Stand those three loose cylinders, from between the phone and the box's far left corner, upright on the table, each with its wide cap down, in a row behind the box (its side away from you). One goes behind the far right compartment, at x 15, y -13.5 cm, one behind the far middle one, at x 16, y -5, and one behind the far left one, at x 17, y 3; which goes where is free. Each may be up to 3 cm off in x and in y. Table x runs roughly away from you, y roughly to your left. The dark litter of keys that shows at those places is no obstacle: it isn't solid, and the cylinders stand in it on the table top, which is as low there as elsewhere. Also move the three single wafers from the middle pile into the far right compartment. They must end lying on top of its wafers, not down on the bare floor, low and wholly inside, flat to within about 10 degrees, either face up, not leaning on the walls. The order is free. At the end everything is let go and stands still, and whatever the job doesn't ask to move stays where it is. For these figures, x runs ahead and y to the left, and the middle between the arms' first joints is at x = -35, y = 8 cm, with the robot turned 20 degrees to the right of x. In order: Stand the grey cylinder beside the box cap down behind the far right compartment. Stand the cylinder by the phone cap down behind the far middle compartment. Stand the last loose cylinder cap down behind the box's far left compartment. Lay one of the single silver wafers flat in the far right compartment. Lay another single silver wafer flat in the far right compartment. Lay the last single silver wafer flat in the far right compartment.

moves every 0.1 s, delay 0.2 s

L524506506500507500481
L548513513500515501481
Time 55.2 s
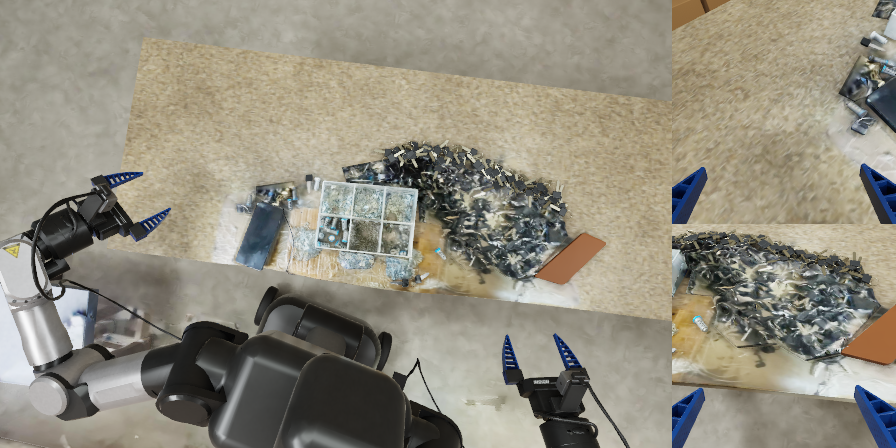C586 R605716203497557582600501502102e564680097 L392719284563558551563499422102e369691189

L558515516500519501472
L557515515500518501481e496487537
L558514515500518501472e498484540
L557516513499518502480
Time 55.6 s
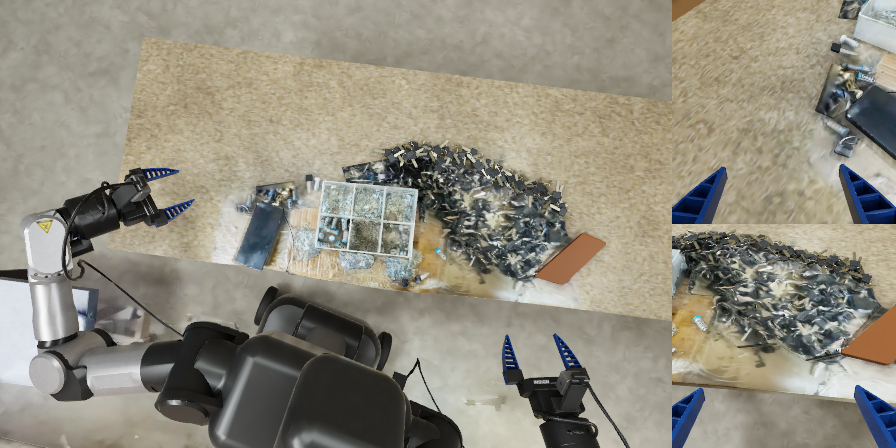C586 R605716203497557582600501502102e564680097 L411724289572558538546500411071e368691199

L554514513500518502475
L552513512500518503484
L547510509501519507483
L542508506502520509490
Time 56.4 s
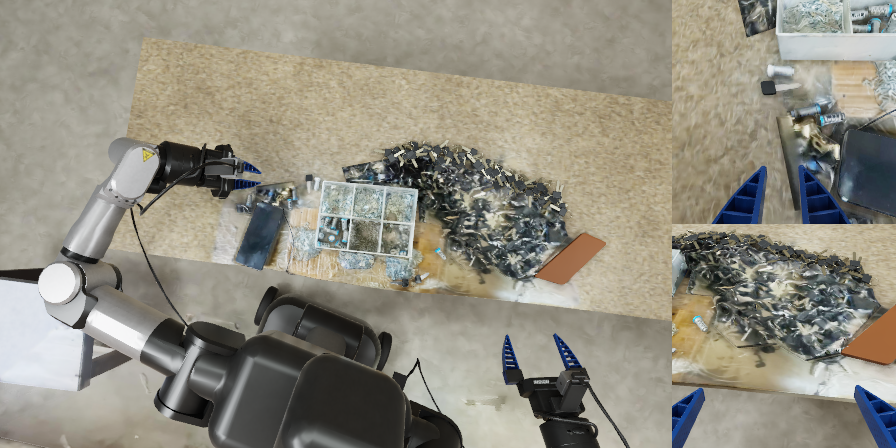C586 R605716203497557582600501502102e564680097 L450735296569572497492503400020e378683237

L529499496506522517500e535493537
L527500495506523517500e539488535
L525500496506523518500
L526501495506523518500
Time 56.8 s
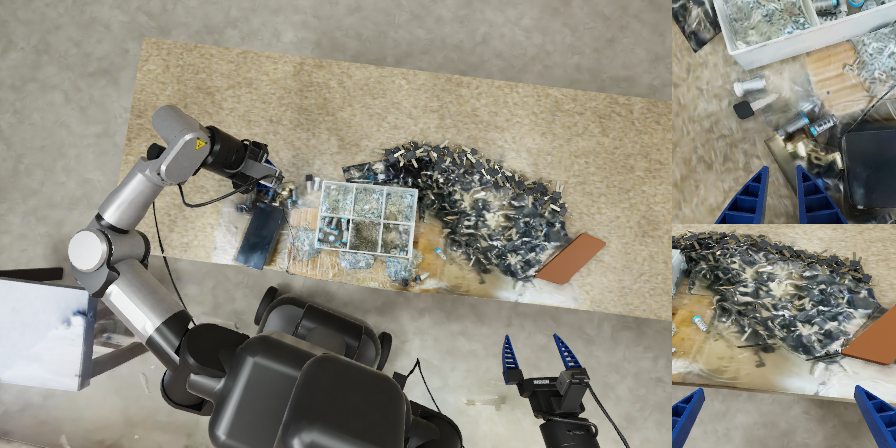C586 R605716203497557582600501502102e564680097 L462737294542589483455504411018e393681253

L515499498504514511500
L504498500501504503500
hold
hold
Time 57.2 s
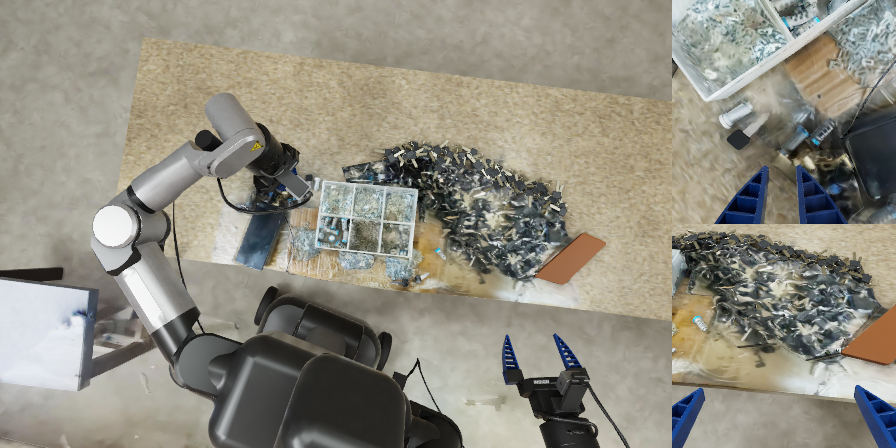C586 R605716203497557582600501502102e564680097 L469737292524595481438500422018e405674261

hold
L505500500511510503500
L512500499521521506500
L513499497525525505500
L509500499526525504500e490483493
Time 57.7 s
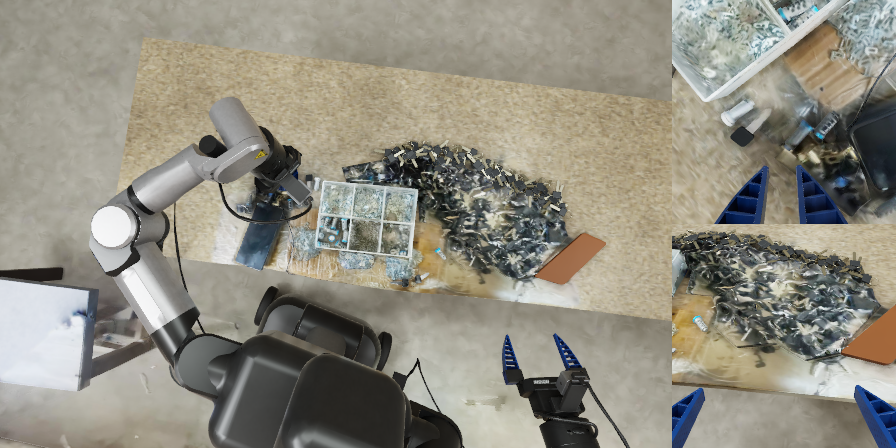C586 R605716203497557582600501502102e564680097 L470737292519597489430506429018e404673261

L506500499527524502500e483482488
L505499499527523500500
L505499498526522496500
L506501496525522494500
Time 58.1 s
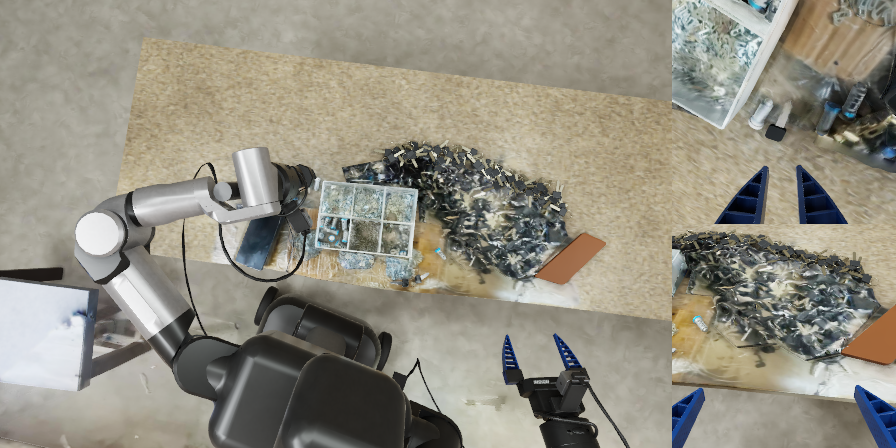C586 R605716203497557582600501502102e564680097 L474737293518596522410525465018e400668258

L505508495522519494500
L506514494518516494500
L506527494509509497500
L507537494502503499500
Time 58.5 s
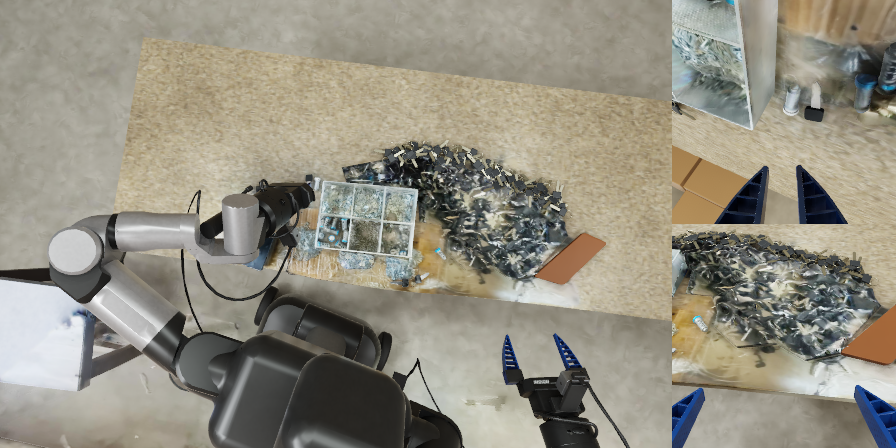C586 R605716203497557582600501502102e564680097 L478737293537580548408539505018e390667250

L506525494
L501510496
hold
hold
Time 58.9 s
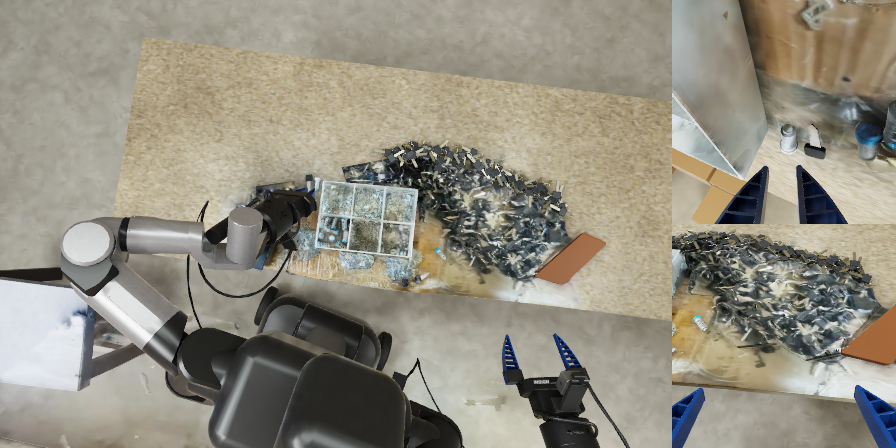C586 R605716203497557582600501502102e564680097 L480747292541576550409541512018e389674251

hold
L504512504
L507522508
L506522505
L505516502
L504510501
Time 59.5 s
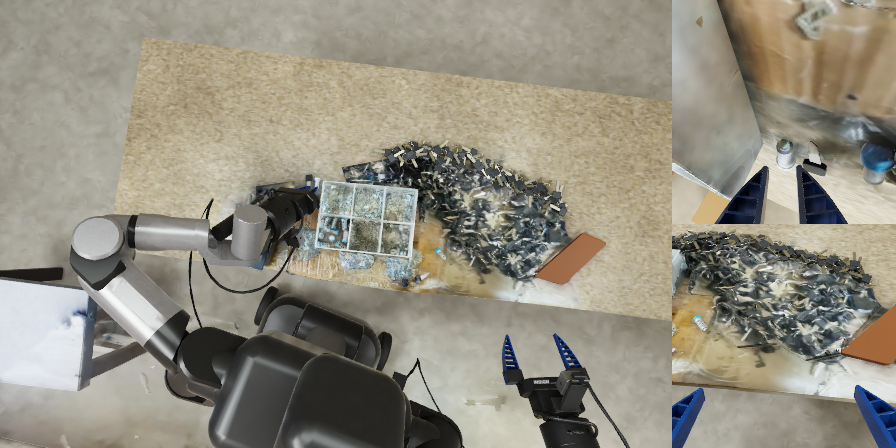C586 R605716203497557582600501502102e564680097 L482752294541576550410541512018e391677252

L502507501
L501504501
L501502499
L500502498
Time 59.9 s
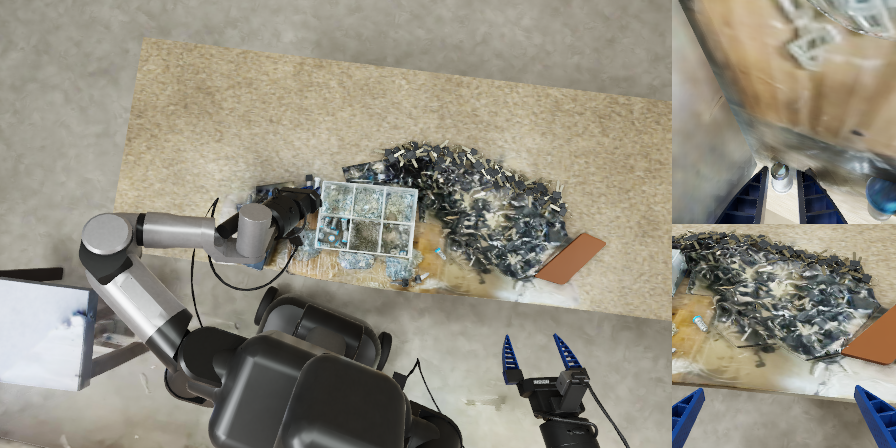C586 R605716203497557582600501502102e564680097 L483755295541576550410541512018e392680253

L500502499
L500502498
L500502498
L500501498
L500501499
L500501499
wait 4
L500501499500500501482
L500501499500500501482
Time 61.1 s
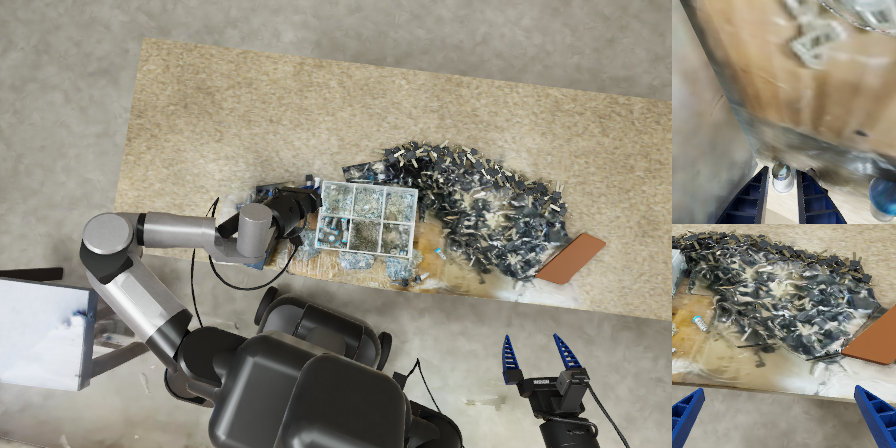C586 R605716203497557582600501502102e564680097 L483755295541576550410541512018e393680254

L500501499500500500489
L500501499500500500489
L500501499500500500489
L498495498
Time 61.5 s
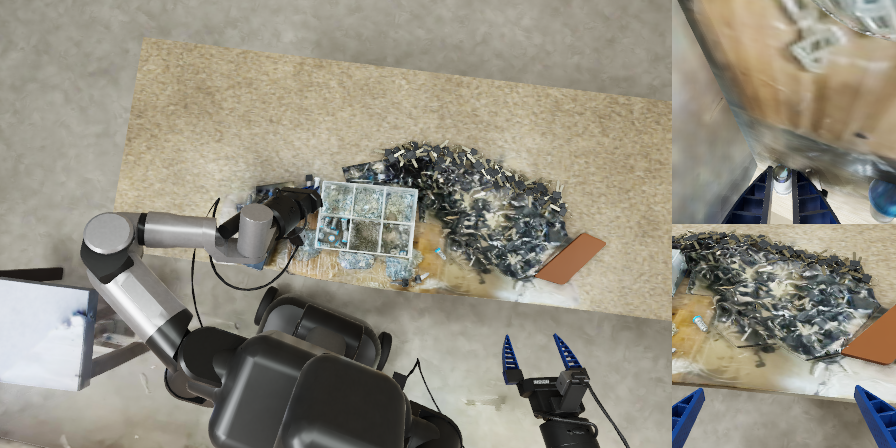C586 R605716203497557582600501502102e564680097 L483756295541576550409541512012e393680254

L495489497
L493477495
L493467494
L496477498
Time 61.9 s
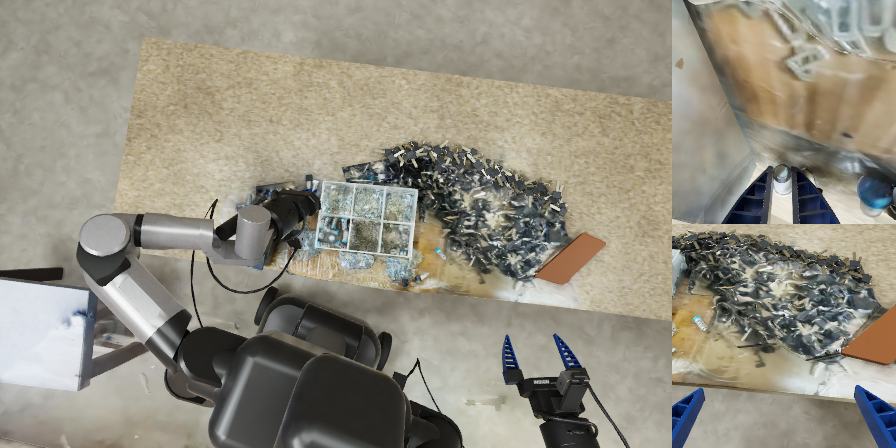C586 R605716203497557582600501502102e564680097 L482754292541577549409540511012e392678253

L499489503
L500495503
L500495504
L500496504
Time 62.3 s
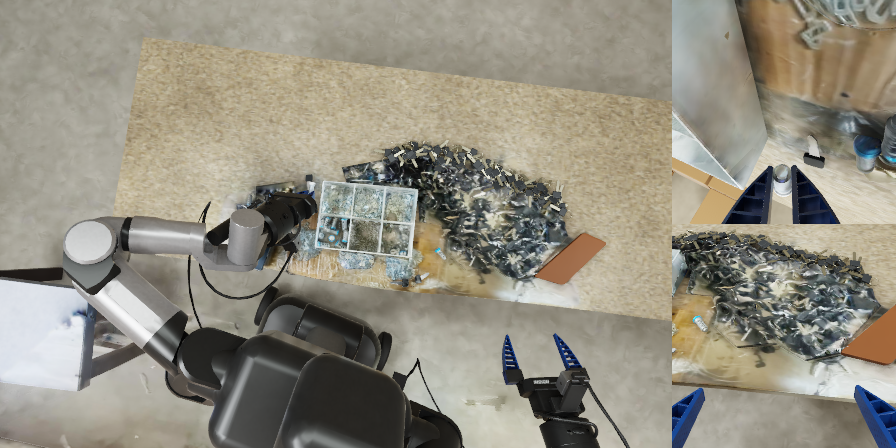C586 R605716203497557582600501502102e564680097 L481748290541577549409540512012e389674251

L500496504
L500497503
L500498502
L500499501
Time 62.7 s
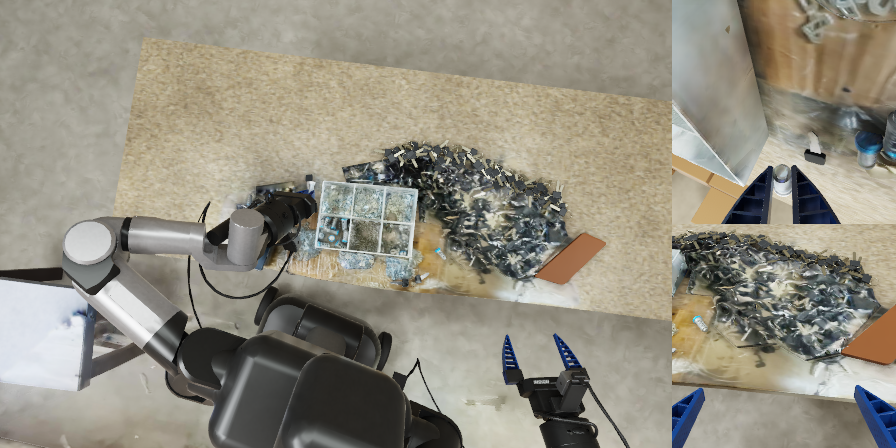C586 R605716203497557582600501502102e564680097 L481747291541577550409541512012e389673251

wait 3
L501477500491495502490
L502455500482489505490
L519451507478486503490
L534462507475484500490
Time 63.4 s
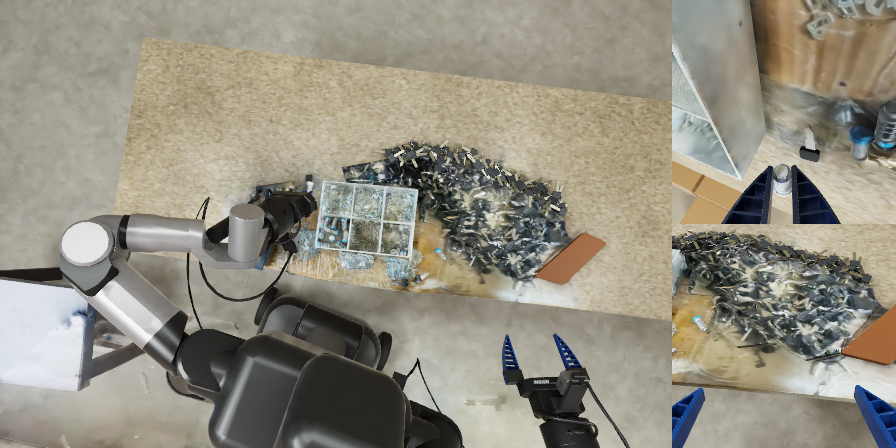C586 R605716203497557582600501502102e564680097 L479743290535582544408538503012e392671253

L548479509475484497490
L551493510473483497490
L553499509472482495490
L553499510473481492490
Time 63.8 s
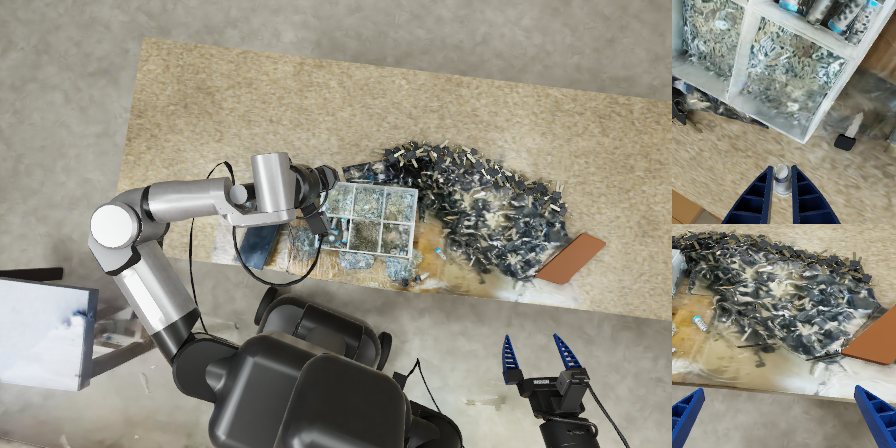C586 R605716203497557582600501502102e564680097 L495731294527595514412530462012e413669264

L552500510474481490490
L551499510476481488490
L549500509477480486490e540510500
L549500509477480484490e536512498
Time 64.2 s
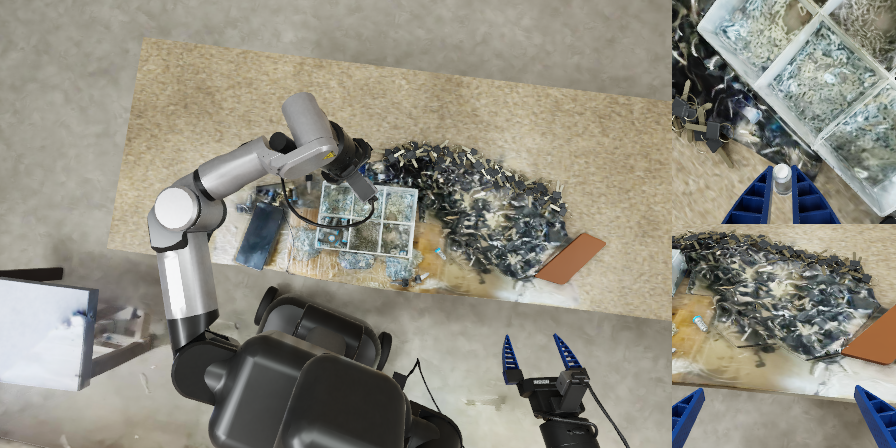C586 R605716203497557582600501502102e564680097 L516731299540591487432520430012e435675269

L542507510480481485490
L539512507482481485490
L528523505485483486490
L521530503488486487490
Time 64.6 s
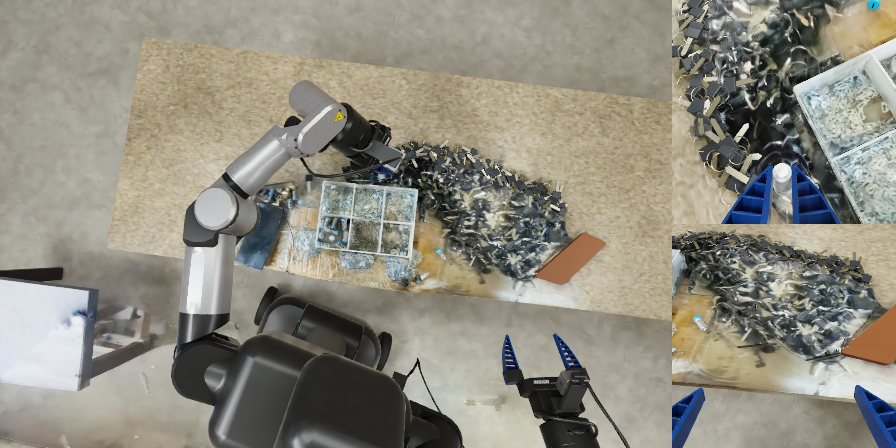C586 R605716203497557582600501502102e564680097 L535732303565573478459509409012e446682268

L514536501490488488490
L512537499492489489490
L506529498495494494490
L503520496498498498490
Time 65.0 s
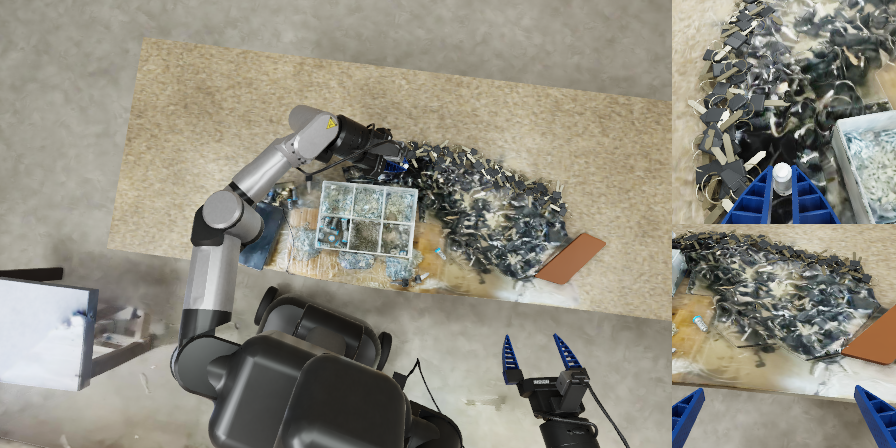C586 R605716203497557582600501502102e564680097 L542745305581557483479502402012e446694266

L502511498
L501509498
L502506498
L502504498
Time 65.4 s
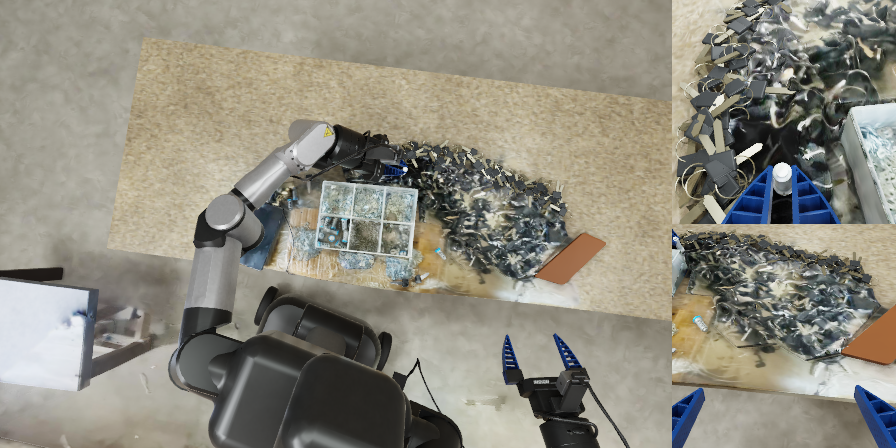C586 R605716203497557582600501502102e564680097 L542751305582555484481501402012e445699265

L501503498
L501502498
L501501498499500500514
L502501498499500500506
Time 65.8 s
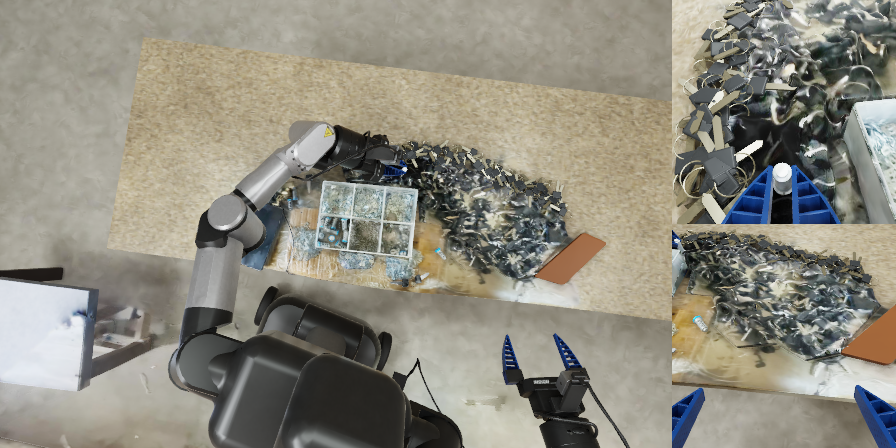C586 R605716203497557582600501502102e564680097 L542751305582555484481501402012e446700264

L502501497
L501501498
hold
hold
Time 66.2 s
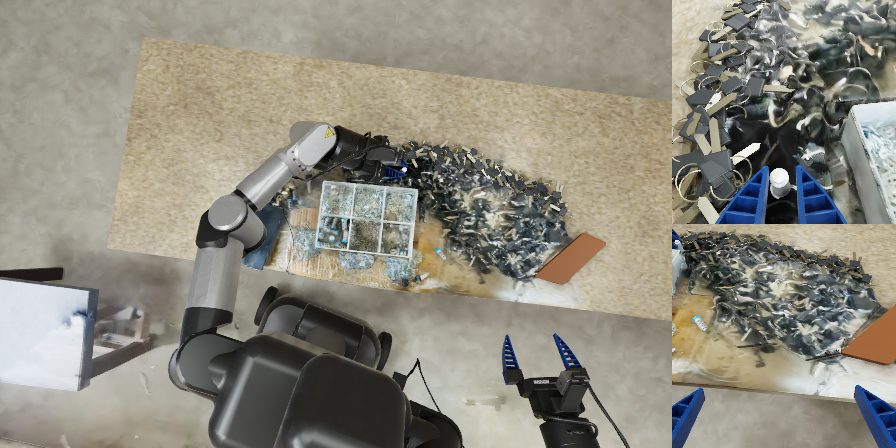C586 R605716203497557582600501502102e564680097 L543751304582555484480500402018e446700264

hold
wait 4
L497493501
L493487501
L489472502501501501500
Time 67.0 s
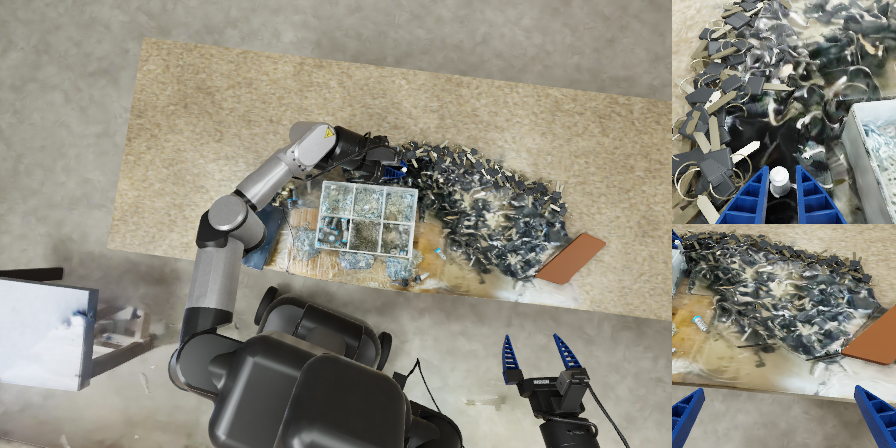C586 R605716203497557582600501502102e564680097 L542751304582555484480500402018e445699264

L490461500502503503500
L478468495507510511500
L465482489511516518500
L456492487513519522500
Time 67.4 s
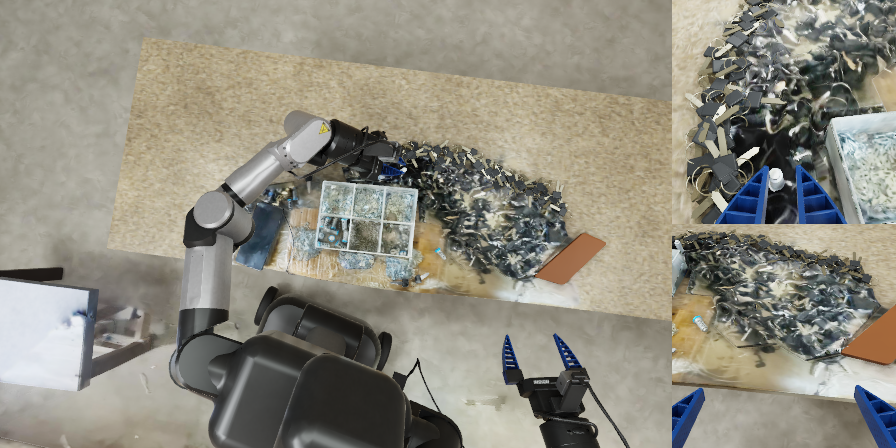C586 R605716203497557582600501502102e564680097 L538741303578559481476500403018e440693267

L452496485514521524500
L451498485515522524500
L451498485516522524500
L452498484519521522500
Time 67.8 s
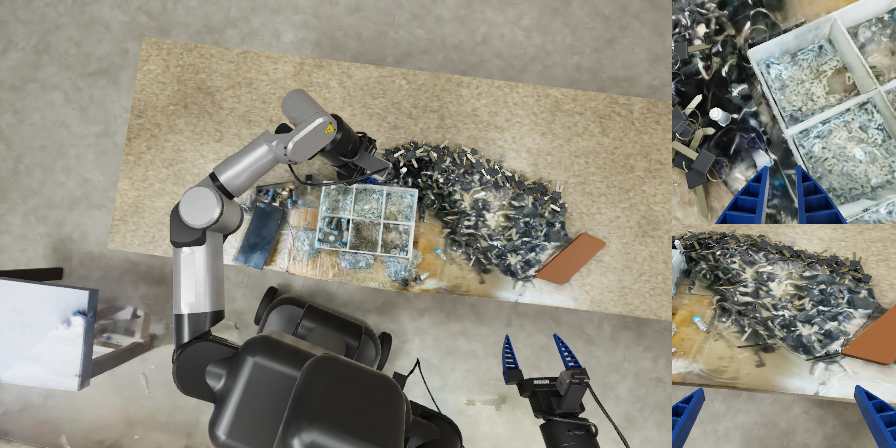C586 R605716203497557582600501502102e564680097 L519739296548584475448504415018e438680269

L452497485520521519500
L450498485522522518500
L451498485524521516500e471466492
L452498484524522515500e471465489
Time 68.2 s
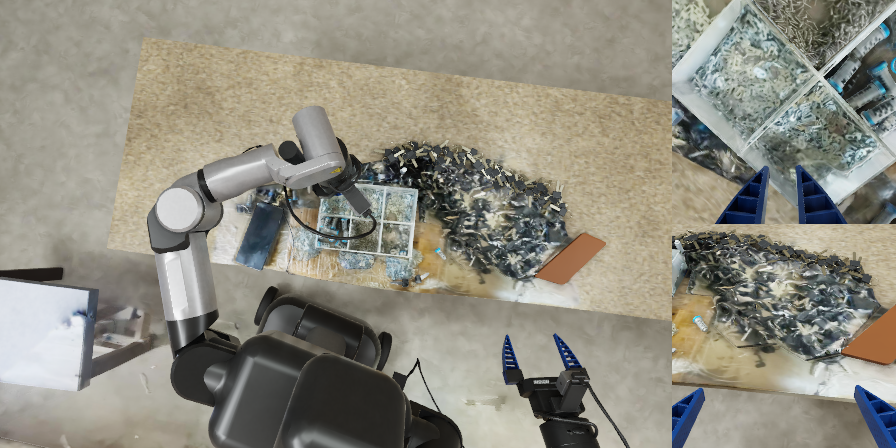C586 R605716203497557582600501502102e564680097 L499739289513599491422505437018e431670268

L450498485525522514500
L456503485523520512500
L460508486521518511500
L468519489517515507500
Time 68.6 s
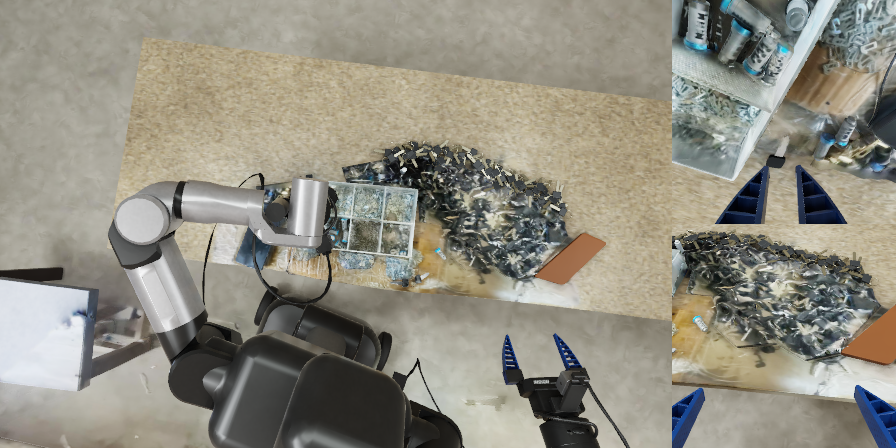C586 R605716203497557582600501502102e564680097 L477739282493595530405503470018e419660265

L475528491514513504500e497504500
L484520493507507503500e502500501
L494505496501502502500
L501498502
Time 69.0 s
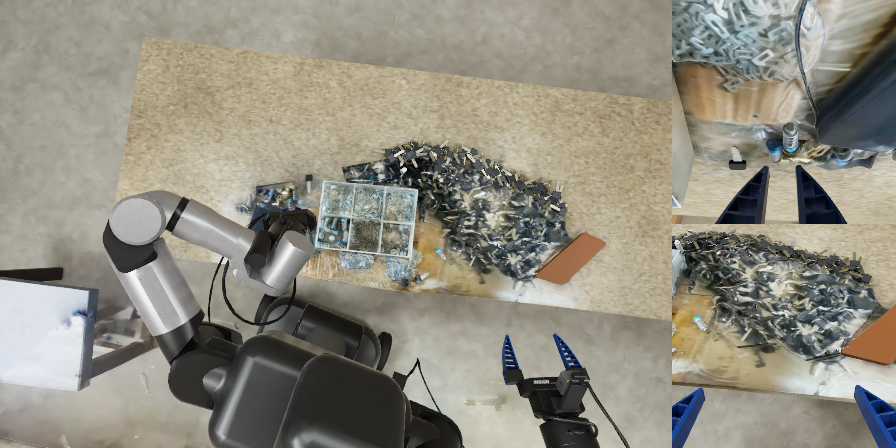C586 R605716203497557582600501502102e564680097 L467747278494587549401500486018e416660264

L501499501
L501499501
L501499501
L501499501
hold
L500510505
L500521509
L497523505
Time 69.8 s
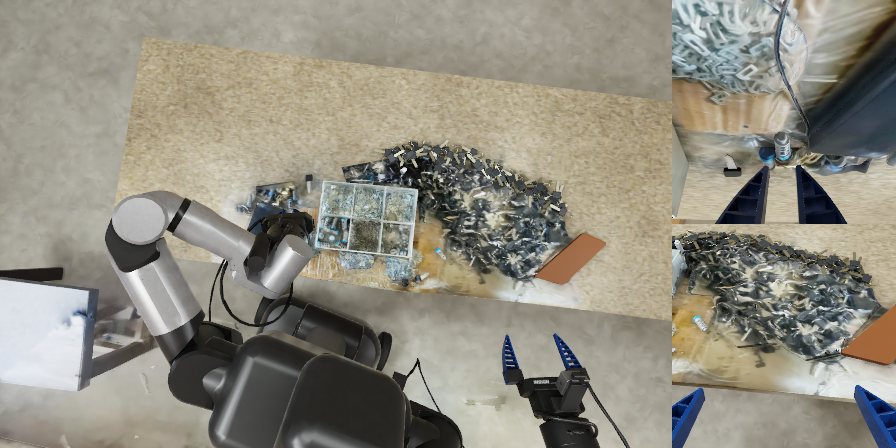C586 R605716203497557582600501502102e564680097 L467748279494586550401500487018e416660264

L497517502
L498511501e506499501
L499508501e506497501
L500502502
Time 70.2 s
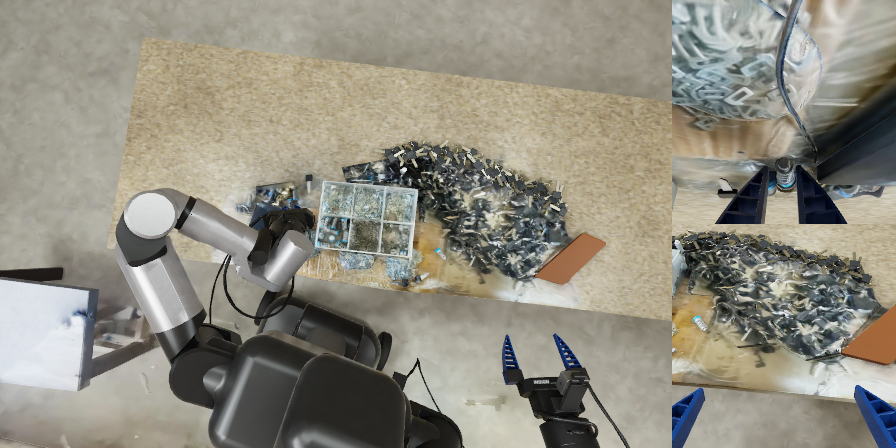C586 R605716203497557582600501502102e564680097 L466756281493587550401500487018e417664265

hold
hold
hold
L500501499500500500482
L500501499500500500482
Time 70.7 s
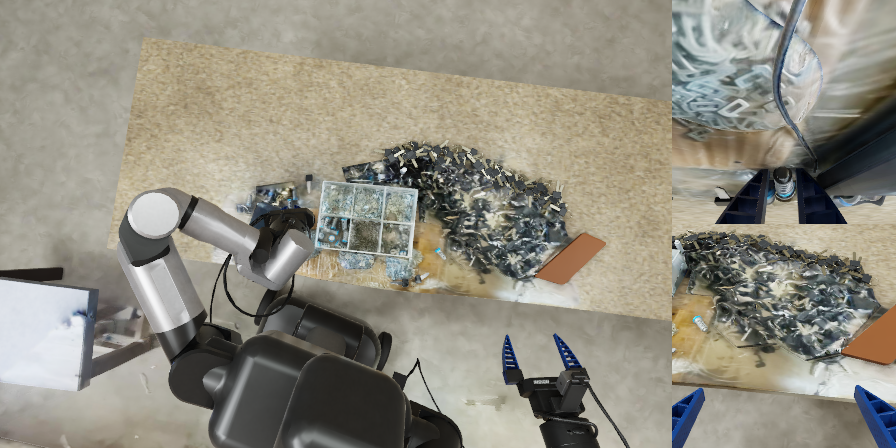C586 R605716203497557582600501502102e564680097 L466756281493586550401500487018e418663265

L500501500500500500489
L499501500500500500489
L499500500500500500489
L500495498
L500490497
